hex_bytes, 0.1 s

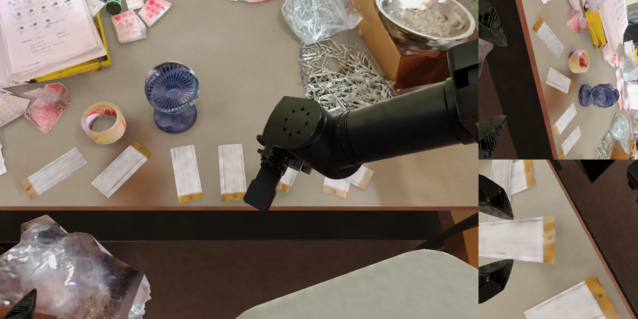R 117 759 381, 16 94 29, -88 1 48, 56. L -387 652 102, 25 58 77, 95 0 -31, 92. Camera 815, 0 89 45, 100 0 0

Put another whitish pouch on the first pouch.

83C8A17E67BF7EC71A909800800800800800800000
